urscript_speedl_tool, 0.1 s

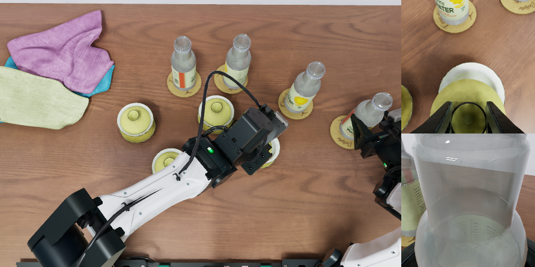R 408 800 335, -30 19 94, 95 -1 30, 61. L 144 776 263, 51 75 42, 64 0 -77, 27. Camera 913, 2 94 34, 100 -2 0

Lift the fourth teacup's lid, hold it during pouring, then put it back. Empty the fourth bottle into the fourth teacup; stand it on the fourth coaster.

speedl(in_tool([0.004, -0.001, 0.004, -0.01, 0.03, 0.00]), a=5) # right
rq_move(118) # right
speedl(in_tool([0.000, 0.000, 0.000, 0.00, 0.00, 0.00]), a=5) # left
rq_move(212) # left
